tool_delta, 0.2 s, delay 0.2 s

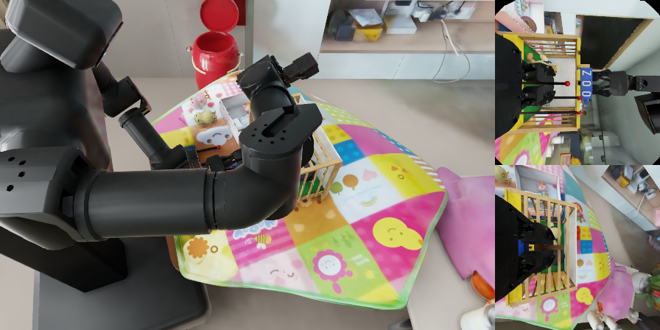R 139 662 586, 47 87 16, 32 0 -95, 12. L 34 760 550, 94 -17 31, 31 0 -95, 8. Camera 915, 0 83 56, 100 0 0

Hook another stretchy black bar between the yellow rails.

R500500500500500500488 L537500502500499500492
